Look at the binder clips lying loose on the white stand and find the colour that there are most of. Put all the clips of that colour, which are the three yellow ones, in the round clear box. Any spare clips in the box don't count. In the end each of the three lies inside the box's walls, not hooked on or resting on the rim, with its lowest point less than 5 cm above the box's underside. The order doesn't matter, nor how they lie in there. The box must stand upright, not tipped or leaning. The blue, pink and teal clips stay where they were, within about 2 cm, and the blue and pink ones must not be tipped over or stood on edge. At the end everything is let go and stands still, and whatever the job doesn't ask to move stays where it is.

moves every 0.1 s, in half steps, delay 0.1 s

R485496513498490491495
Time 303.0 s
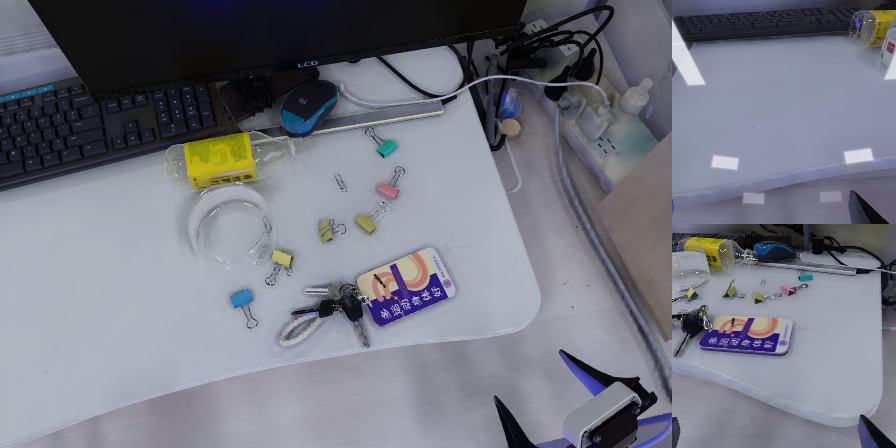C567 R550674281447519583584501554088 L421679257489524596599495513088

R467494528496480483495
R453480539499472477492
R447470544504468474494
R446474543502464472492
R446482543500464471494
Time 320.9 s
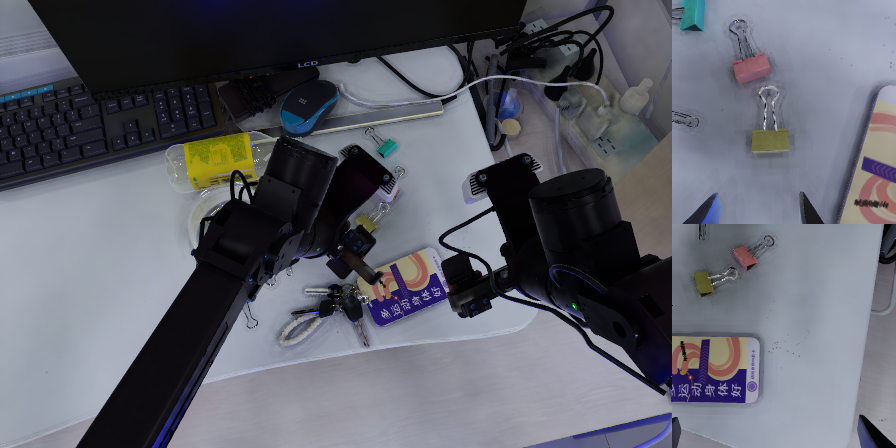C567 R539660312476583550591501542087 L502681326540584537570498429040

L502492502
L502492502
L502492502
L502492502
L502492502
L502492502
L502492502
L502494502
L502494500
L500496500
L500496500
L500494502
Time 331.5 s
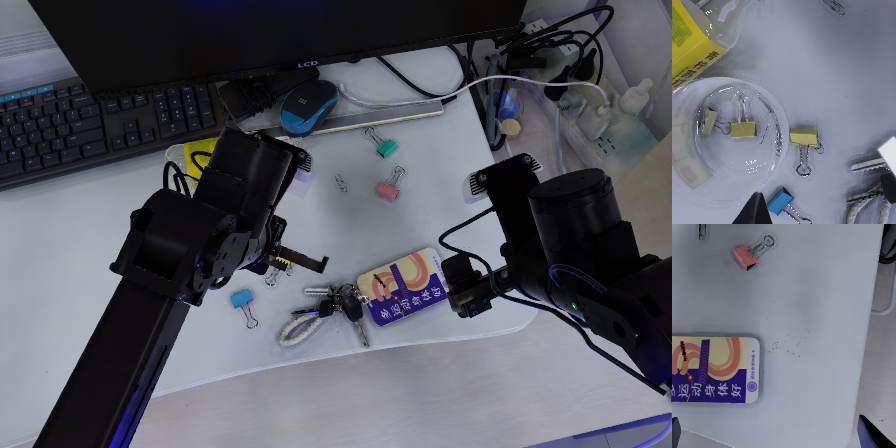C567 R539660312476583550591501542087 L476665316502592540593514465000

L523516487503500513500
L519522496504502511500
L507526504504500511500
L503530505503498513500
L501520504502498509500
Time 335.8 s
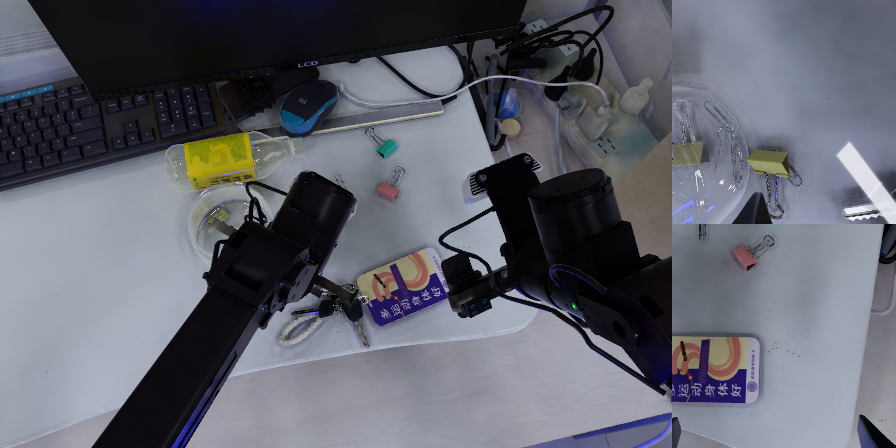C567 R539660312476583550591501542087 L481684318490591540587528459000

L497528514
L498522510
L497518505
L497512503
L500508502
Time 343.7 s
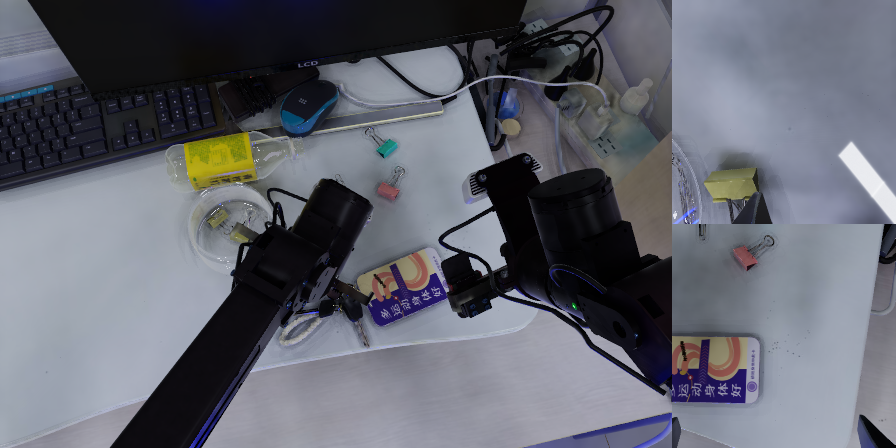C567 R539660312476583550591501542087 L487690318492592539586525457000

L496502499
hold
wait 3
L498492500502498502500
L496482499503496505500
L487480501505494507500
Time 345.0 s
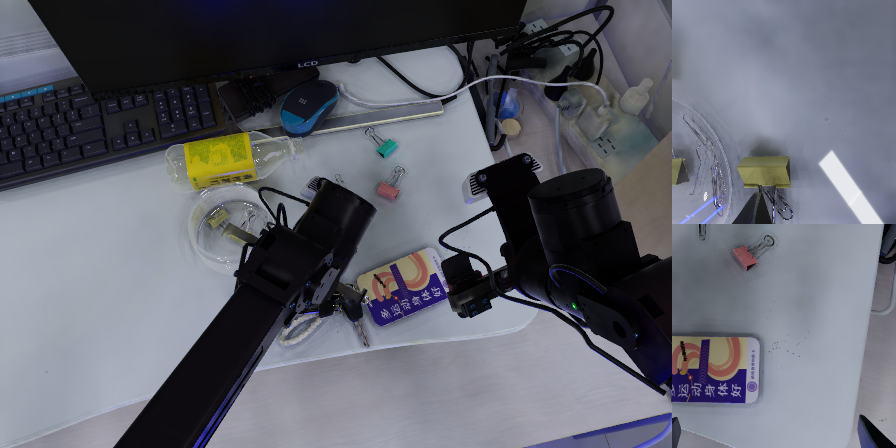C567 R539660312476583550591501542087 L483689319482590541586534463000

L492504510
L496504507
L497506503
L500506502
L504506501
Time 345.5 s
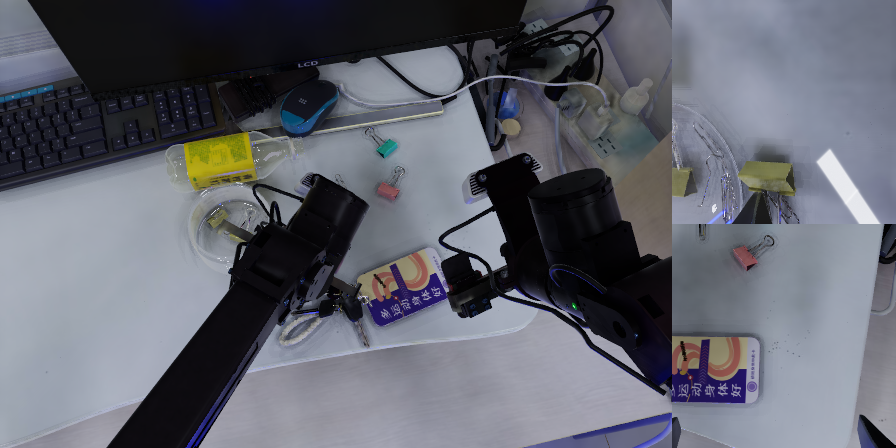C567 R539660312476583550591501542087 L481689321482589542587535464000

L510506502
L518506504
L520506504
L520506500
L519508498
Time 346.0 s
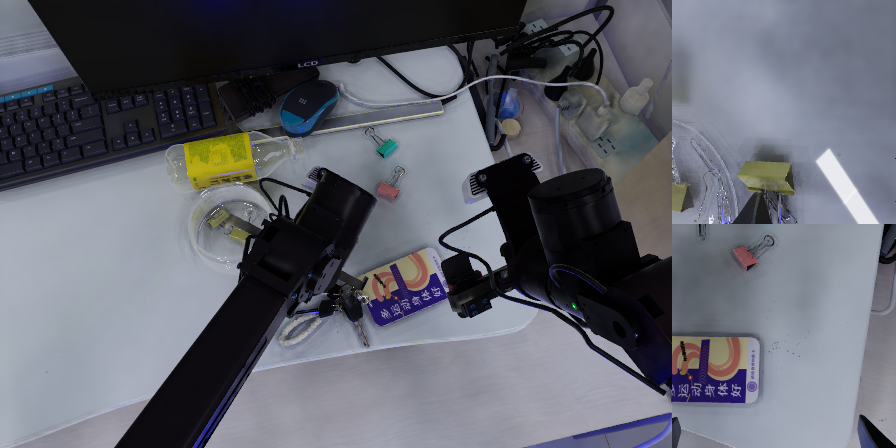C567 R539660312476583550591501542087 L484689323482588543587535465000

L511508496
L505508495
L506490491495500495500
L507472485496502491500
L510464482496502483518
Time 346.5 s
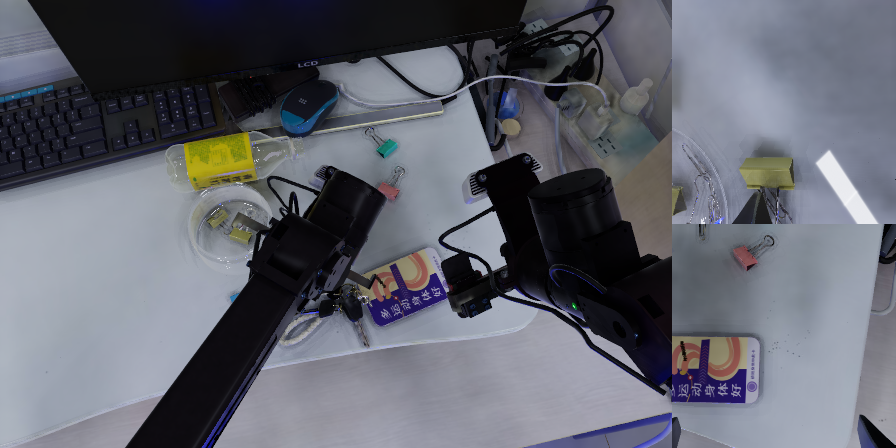C567 R539660312476583550591501542087 L486689322482589542587534464000

L514458483495502476518
L513462486497502477532
L506472489496502481520
L505482495499500487510
L506488499499500494500
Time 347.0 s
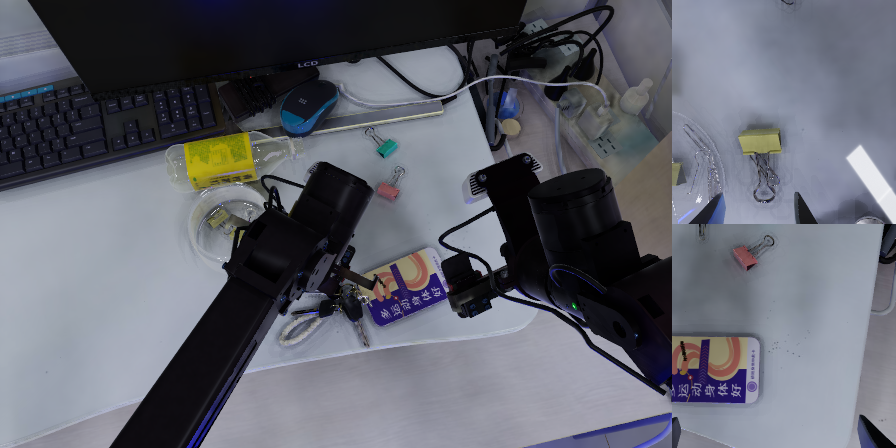C567 R539660312476583550591501542087 L487682319494592539590521463036

L504492499
L505498497
L503502497
L503502497
L503502497
hold
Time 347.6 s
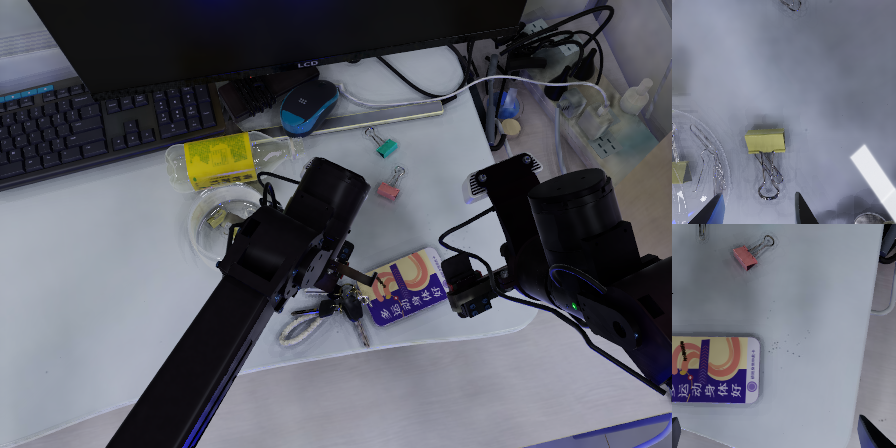C567 R539660312476583550591501542087 L487681319495592539591521463036

L504496501
L504496501
L504496501
L504498499
L504498499
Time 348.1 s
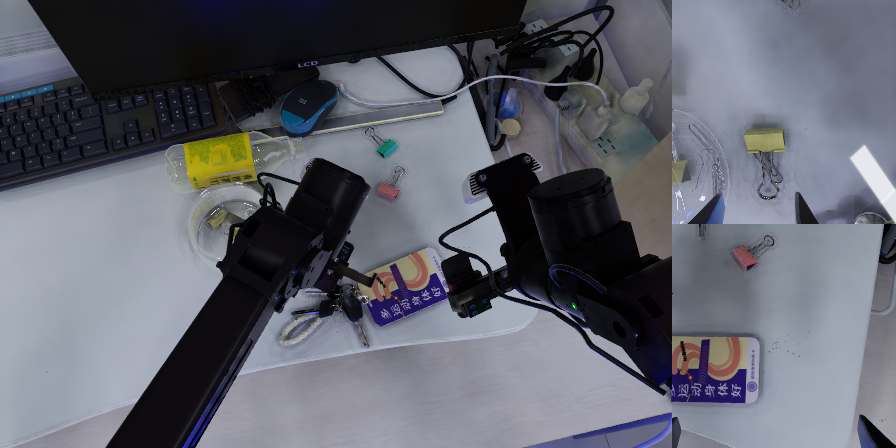C567 R539660312476583550591501542087 L487681319495592539591521463036

hold
hold
hold
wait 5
L502506509509488498500
L504512519517476498500
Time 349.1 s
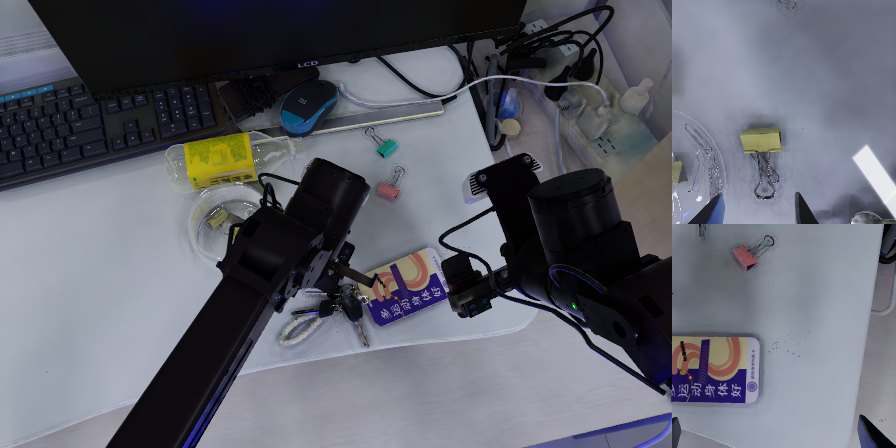C567 R539660312476583550591501542087 L488682319496592539591519464036

L502512527523468497500
L499510531528466496500
L496510530523470497500
L496510530521474498500
L494514525513484499500
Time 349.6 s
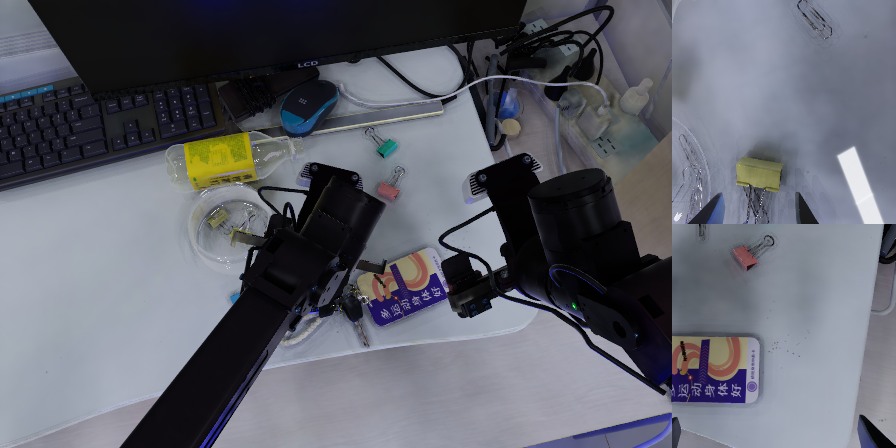C567 R539660312476583550591501542087 L489686324489586550597521486036

L494524519506492501500
L493520515
L493514513
L492512508
L492510507499498504500
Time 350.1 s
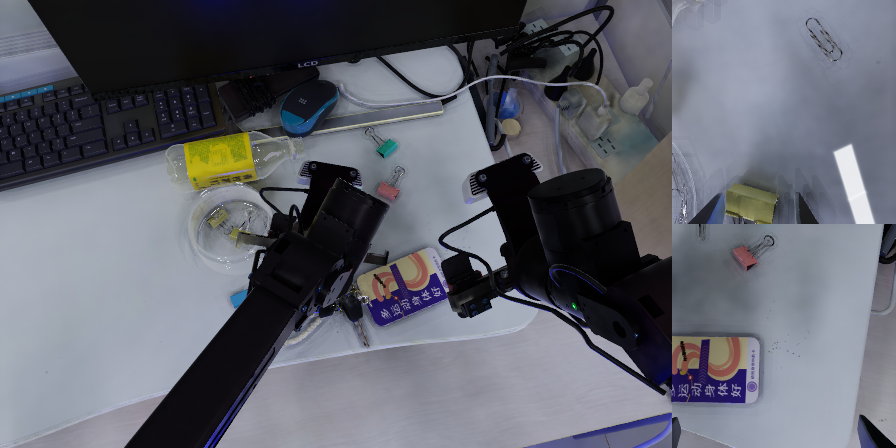C567 R539660312476583550591501542087 L489690327487584553598520491036

L493508505499498504465
L493506503499498504465
L494508499499500504478
L494510499
L494508499
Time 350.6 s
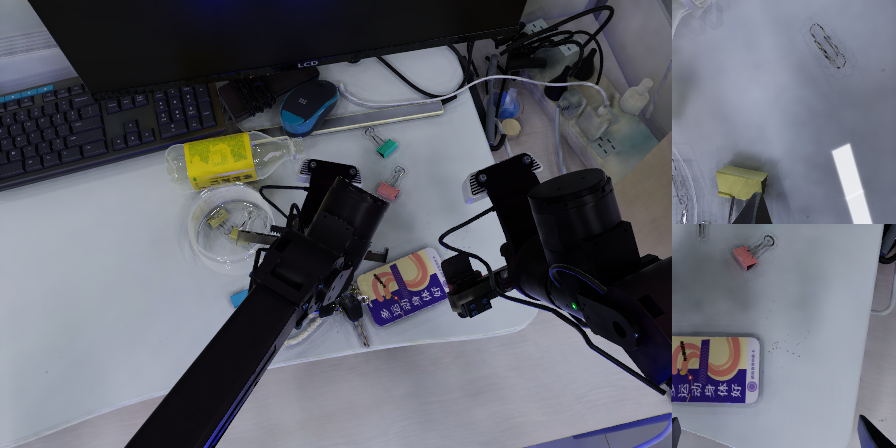C567 R539660312476583550591501542087 L489690327487583553597521492000

L494508499
L494488499500500500500
L494468499504500499500
L497440497504504493500
L498414498505508489500
L497414497501510488500
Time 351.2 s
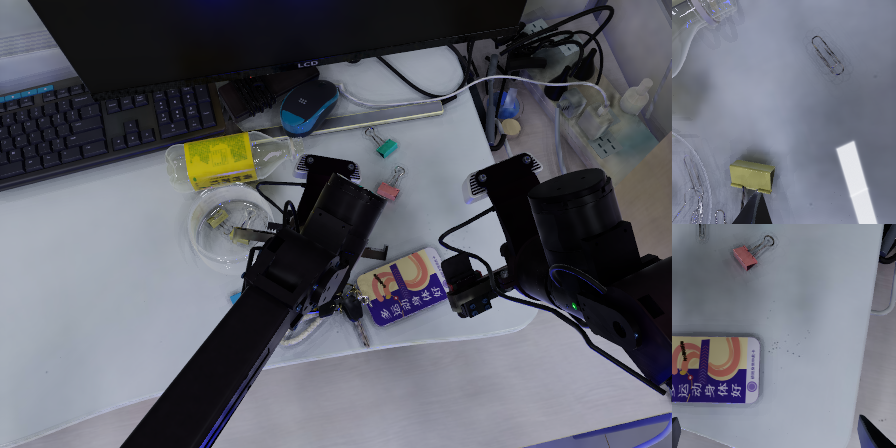C567 R539660312476583550591501542087 L489684327490583555598518491000

L491424496496512489500
L478450497493512492500
L466470499493512494500
L467482499495510497500
L475478501497508495500
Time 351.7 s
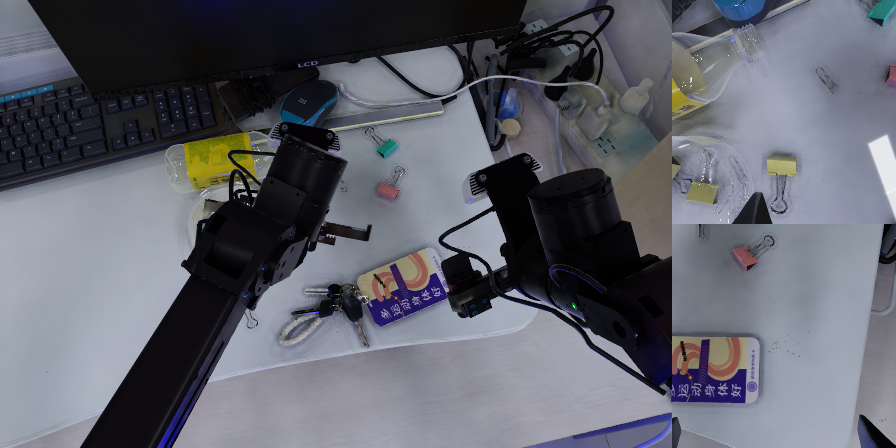C567 R539660312476583550591501542087 L484669328502585553598508483000

L488486499
L497494497
L500496498
L498494498
L498494498
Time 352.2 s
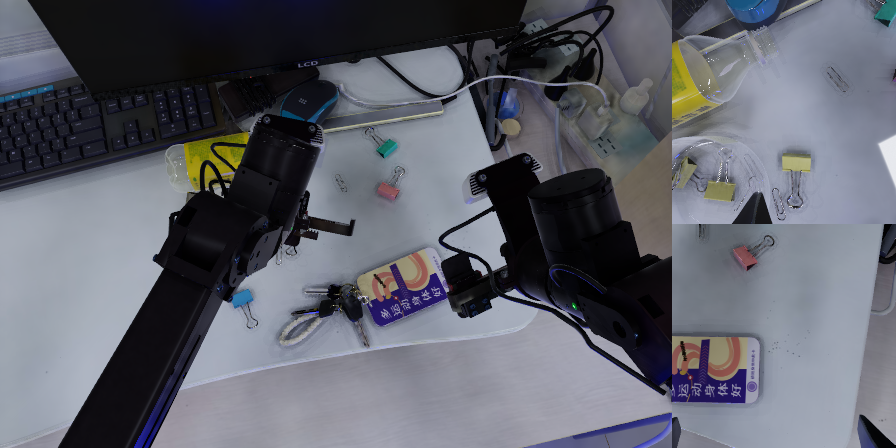C567 R539660312476583550591501542087 L482668328504585552598507481000

L498494498
L500496500
L500496500
L500496500
L500496500
L500496500
L500496500
L500496500
L500496500
L500496500
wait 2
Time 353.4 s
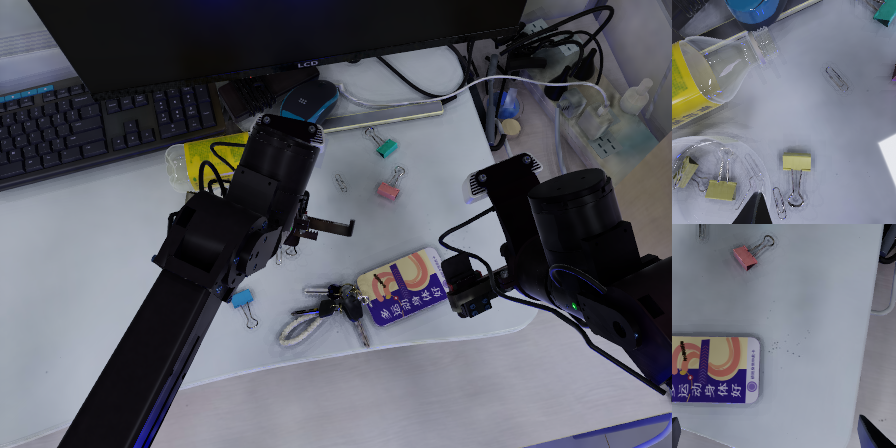C567 R539660312476583550591501542087 L482668328504585552598507481000

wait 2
L489486485
L479474473
R485504505498504502479 L461470465502500498514
R471510510493506503479 L449476462502500498511
R465510511493506505487 L446484468502498500508
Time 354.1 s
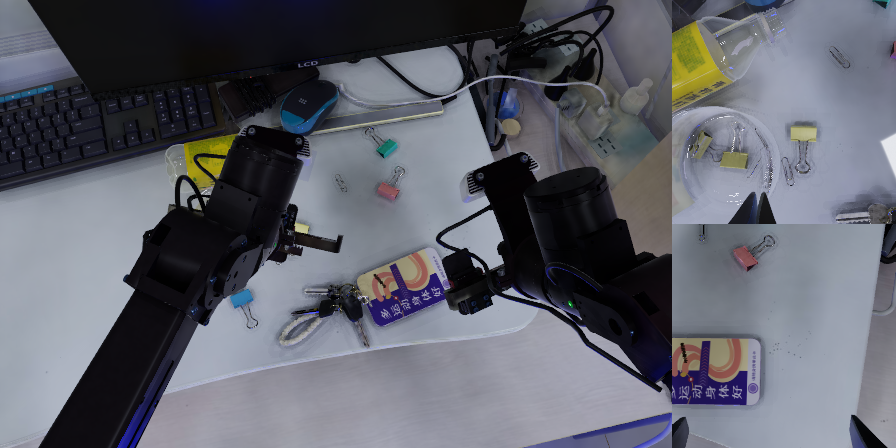C567 R538661313476583550591501541074 L478664321505586551598507480007

R454512513490508506476 L445488470504496499511
R443514516488510510477 L442494467503494497511
R435518517486510509487 L440492466503494497506
R435518519483512511476 L439494470505492497512
R431518518483512511477 L443498469505492497512
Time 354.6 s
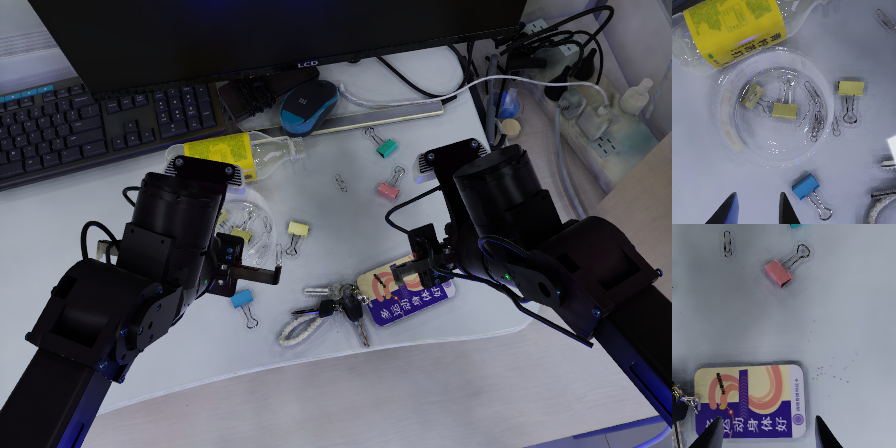C567 R524665318474587543593511535036 L461660311503585553599506485026

R429520517481514510487 L445500470503492497507
R453512508488508508500 L467500485
R453512508488508508477 L468502485502496498511
R442512514486510509477 L462506479501496496511
R427520515483510511490 L450502475501494496507
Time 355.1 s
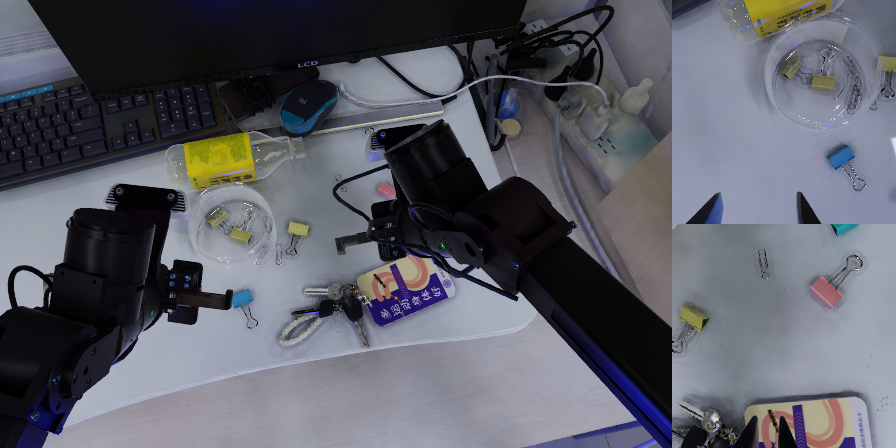C567 R512668322472589537595519527005 L452660305502584554599504489040

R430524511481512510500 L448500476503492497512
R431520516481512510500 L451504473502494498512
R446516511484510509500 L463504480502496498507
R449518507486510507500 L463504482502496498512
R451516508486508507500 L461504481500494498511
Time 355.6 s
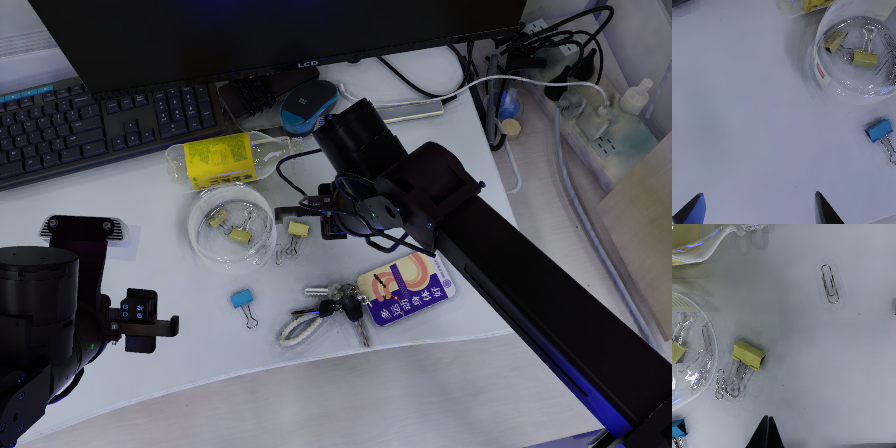C567 R495674327468591528595529515000 L440660297501583555600502495060

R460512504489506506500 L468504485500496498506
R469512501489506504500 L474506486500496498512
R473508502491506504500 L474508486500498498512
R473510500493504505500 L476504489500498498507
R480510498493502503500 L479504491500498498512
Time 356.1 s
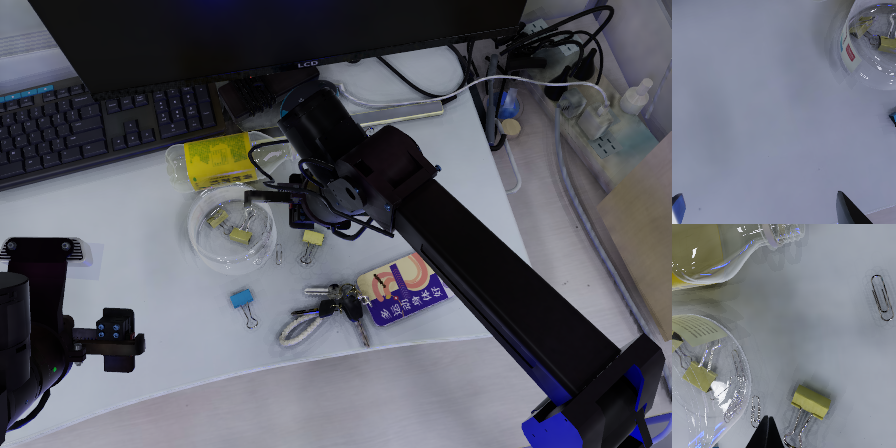C567 R488677329466591524594533509000 L433659293500583556600501498077

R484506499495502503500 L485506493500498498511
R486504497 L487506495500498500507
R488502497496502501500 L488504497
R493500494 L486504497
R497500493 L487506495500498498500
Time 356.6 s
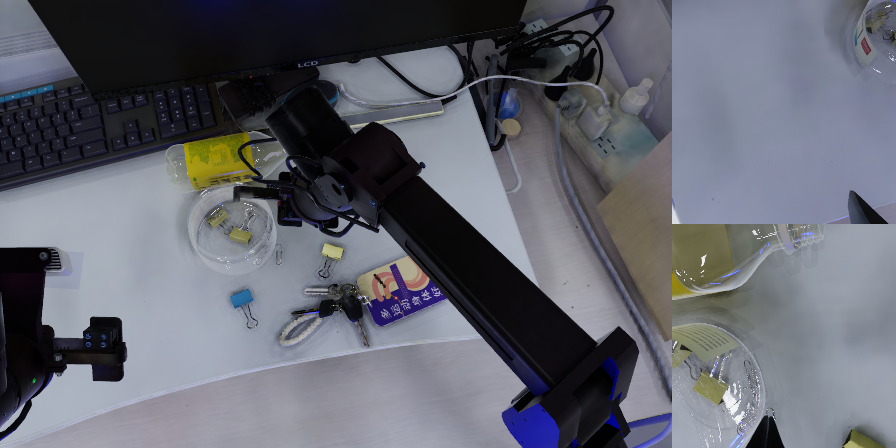C567 R485678330465591523594534507000 L430659291500583556600500500088

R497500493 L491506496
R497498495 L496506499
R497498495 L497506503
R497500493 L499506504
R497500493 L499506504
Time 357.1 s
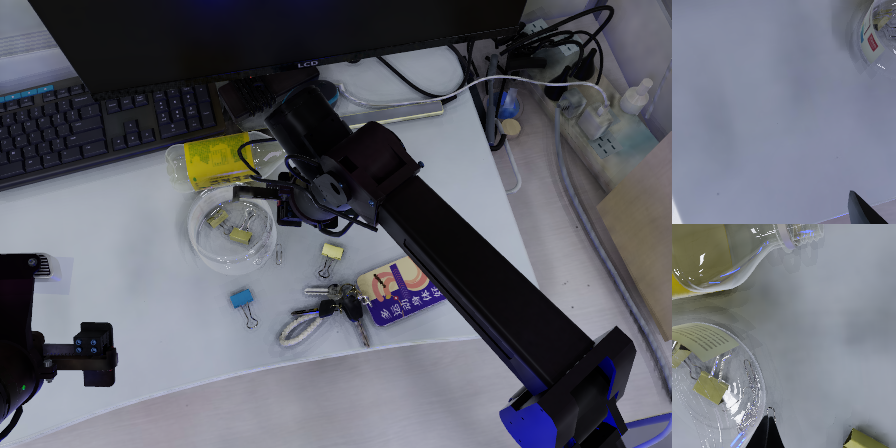C567 R485678330465591522594534506000 L428659290500583556600500500088

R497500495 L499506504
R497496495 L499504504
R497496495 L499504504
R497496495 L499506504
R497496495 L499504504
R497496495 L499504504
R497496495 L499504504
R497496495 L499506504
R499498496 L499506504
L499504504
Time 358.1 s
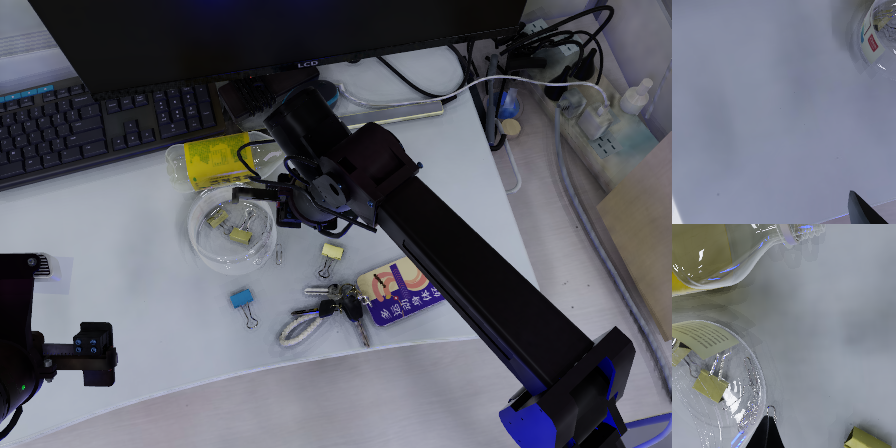C567 R484678330465591522594534506000 L428659290500583556600499500088

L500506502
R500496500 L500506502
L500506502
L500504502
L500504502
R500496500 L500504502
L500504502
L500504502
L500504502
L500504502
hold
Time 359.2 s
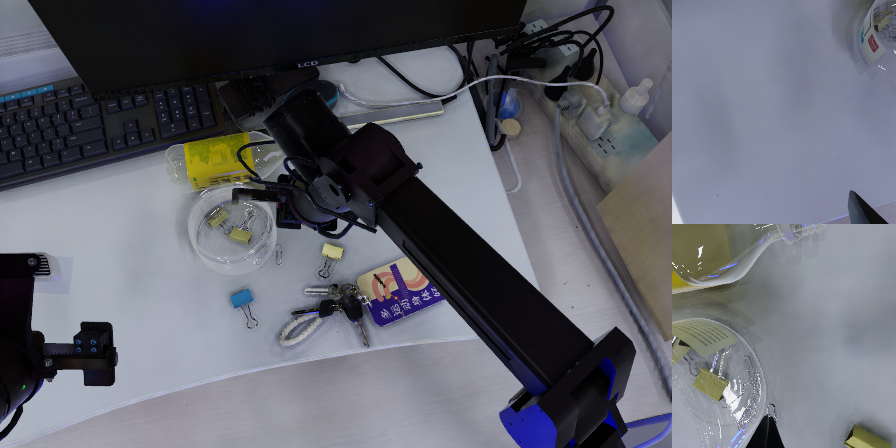C567 R484678330465591522594534506000 L428660290500583556600499500088

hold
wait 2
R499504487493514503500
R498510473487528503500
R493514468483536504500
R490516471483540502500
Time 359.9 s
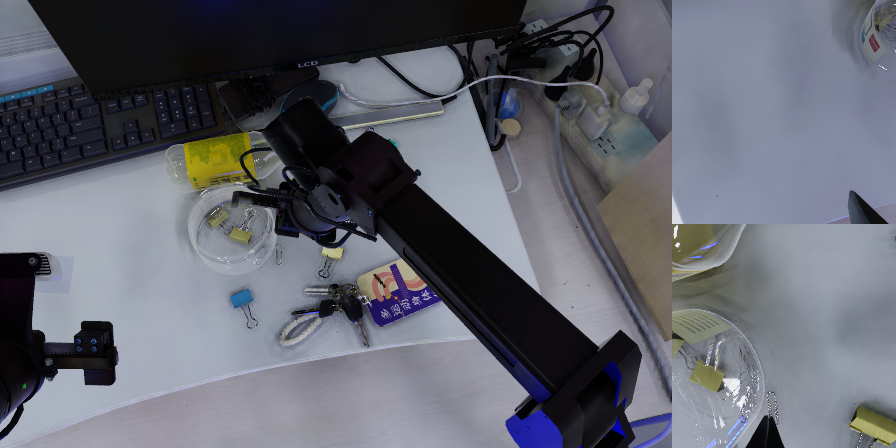C567 R484680326466592520593536495000 L428660290500583556600499500088

R491520476483542502500
R491524477483542502500
R488526481485536503500
R487530485489530502500
R490530492494516501500
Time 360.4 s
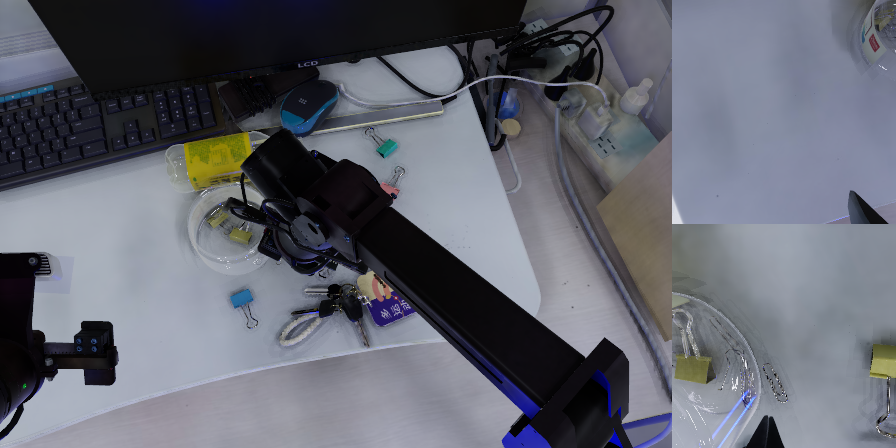C567 R481684319469594516587535464000 L428660290500583556600499500088

R492530498498508500500
R493524505
R495522503
R498522502
R502524502499500496500
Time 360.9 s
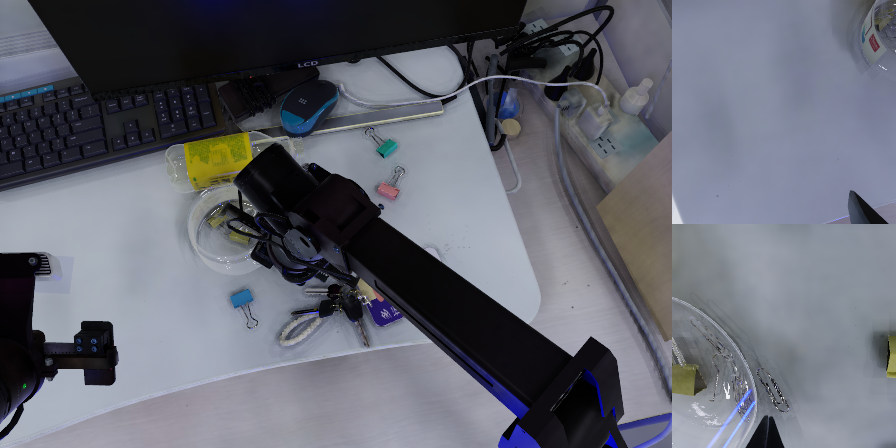C567 R479688318469594516584535459000 L428660290500583556600499500088

R506520499
R511516496
R514510493
R517506489
R517506489
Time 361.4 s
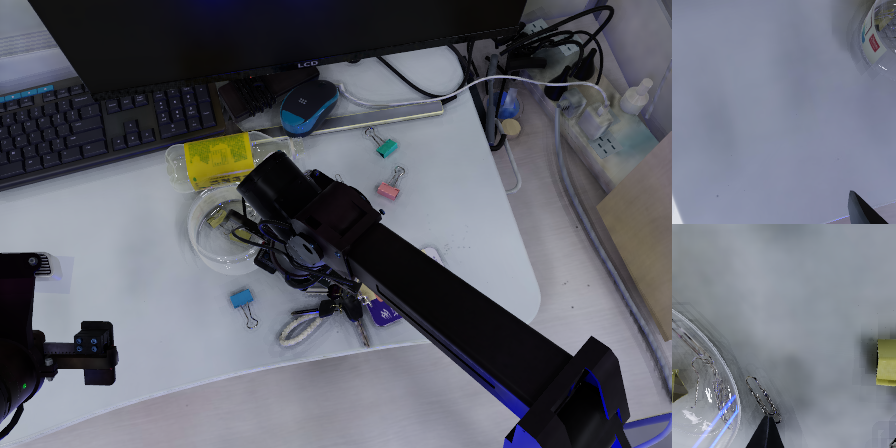C567 R480690317469594516584535459000 L428660290500583556600499500088

R514508491
R514506491
R511506494
R509506498
R506506501
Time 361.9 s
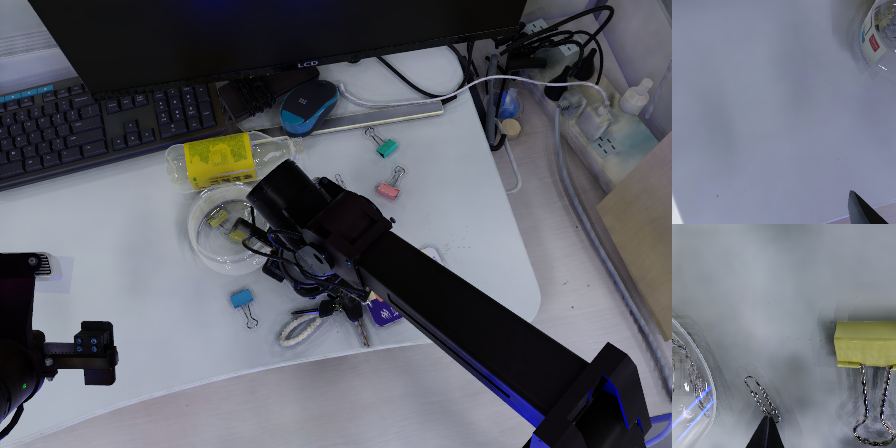C567 R482690315469594516584535459000 L428660290500583556600499500088

R504506501
R504506501
R504506501
R504506501
R504506501
R506506501
R504506501
R504506501
R504506501
R504504501
R504506501
R504506501
R504504501
R504504501
R504506501
R504504501
R504504501
R504504501
R504506501
R504506501
R504504501
R504504501
R504504501
R504492501502500498500
R502478502504500501500
R517466508506498491519
R526456512506494483519
R543458518506492473534
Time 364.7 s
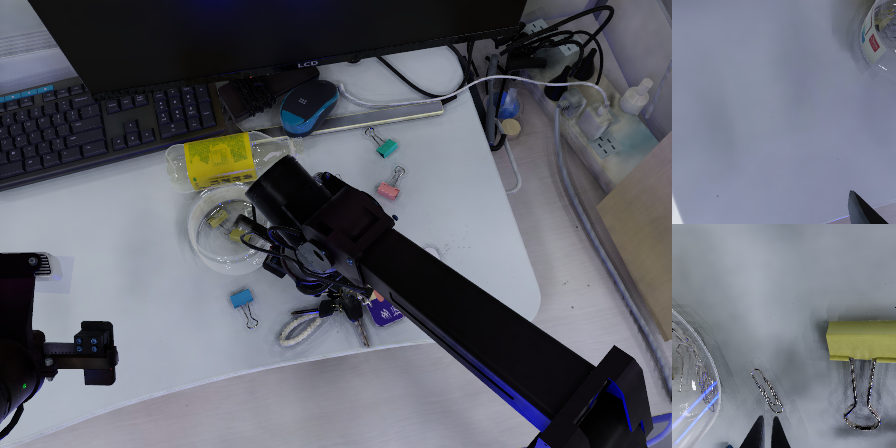C567 R484686316473594518586533460011 L428660290500583556600499500088

R555470518504490464522
R554480514503490466512
R549482511502492470500
R535486510503494478500
R527490506501494484500
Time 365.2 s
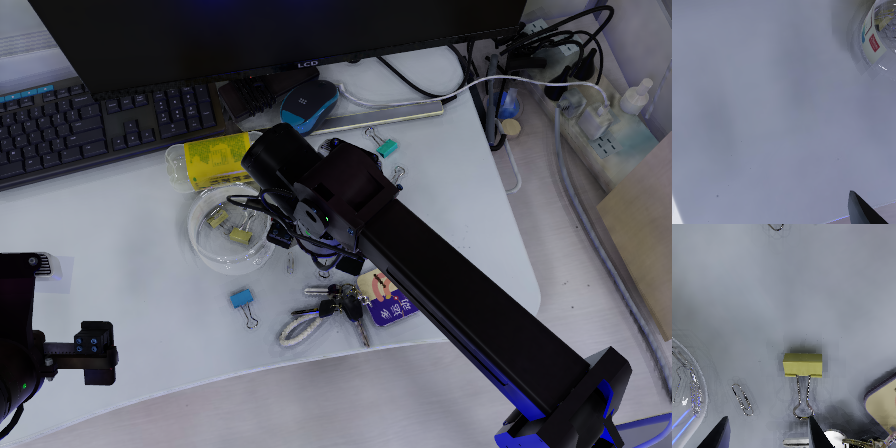C567 R494678320494597522593513466039 L428660290500583556600499500088

R516496501500496490500
R508500502
R502504500
hold
hold
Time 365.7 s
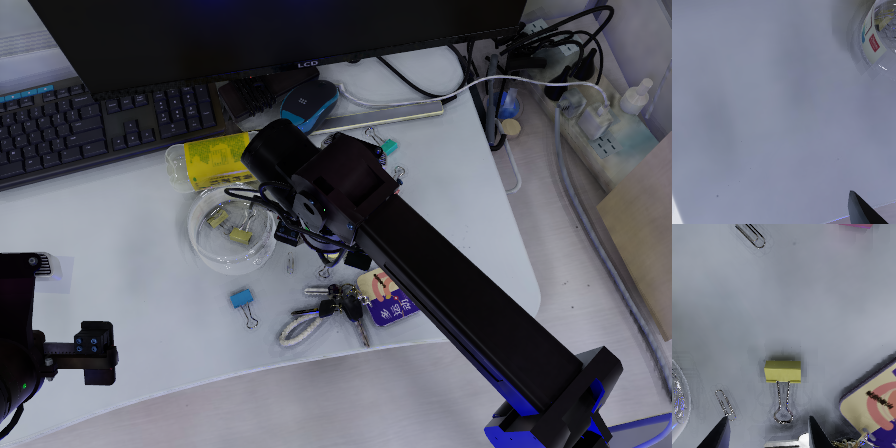C567 R496677321498597522594510468039 L428660290500583556600499500088

hold
R503522505497498497500
R507540508493498494500
R506550510491498494500
R504548509491498494500
R500538508493500496500
R501532504494500499500
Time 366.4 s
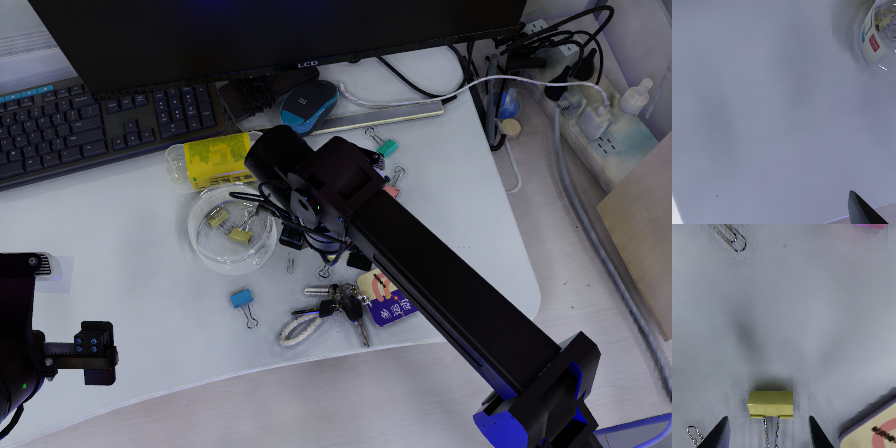C567 R497687323503598517595503468039 L428660290500583556600499500088

R500522500
R497516503
R495504505500500502500
R495506503
R500506500498500500461
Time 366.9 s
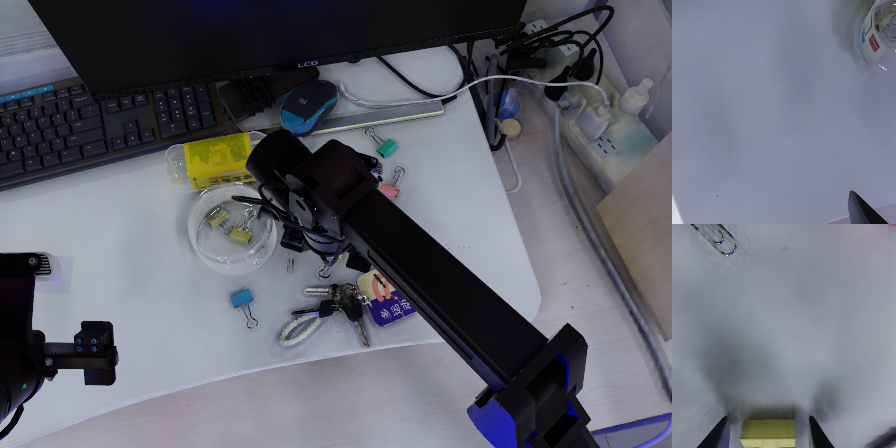C567 R497690323504599516595502468039 L428660290500583556600499500088

R500506498498500500461
R498506498498500502476
R498506498498500502477
R498486500501500504477
R498464500505500507477
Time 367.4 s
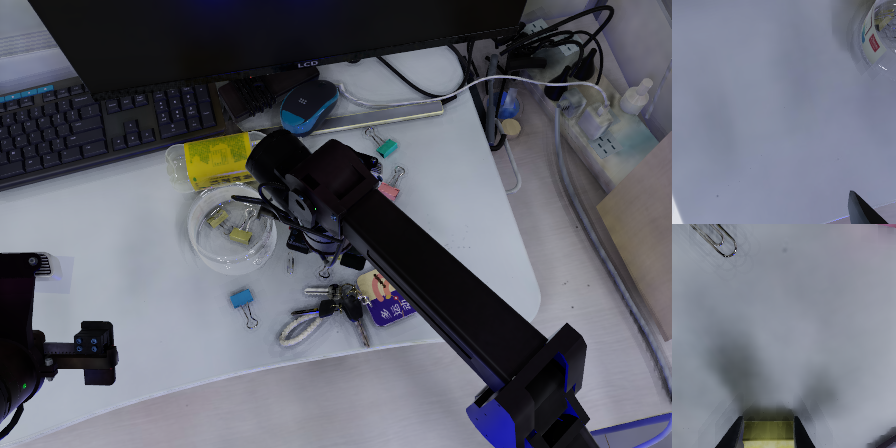C567 R497691323504599516595501468024 L428660290500583556600499500088

R494448501510490508490
R491438502514480509490
R483448504517470508490
R476458505518464504490
R472464506518460504490
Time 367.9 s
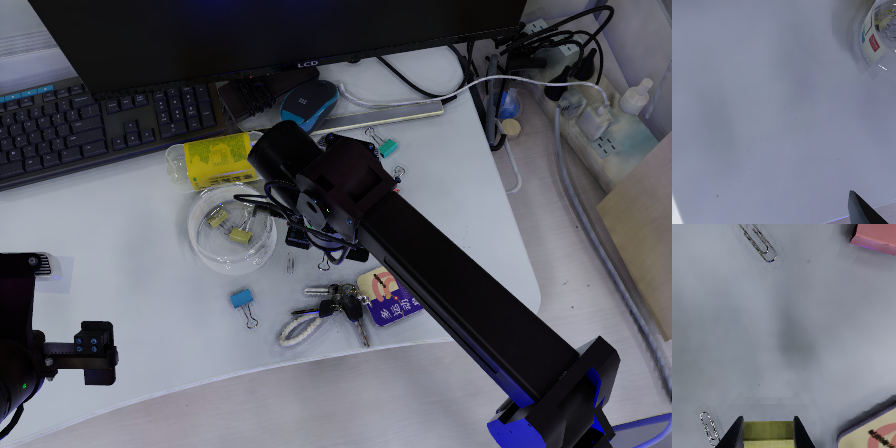C567 R496681323497597523598508481024 L428660290500583556600499500088

R471464504518460504490
R470464506518460504490
R468464505520460504490
R468464505520460504490
R466464507519460506490
